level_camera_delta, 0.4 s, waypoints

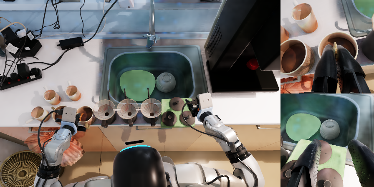R 207 703 308, -23 48 85, 97 1 25, 39. L -299 734 256, -1 62 79, 98 16 -11, 2. Camera 862, -3 90 44, 100 3 0

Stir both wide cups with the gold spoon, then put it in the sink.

R500500500500500500501 L516495491502501501498
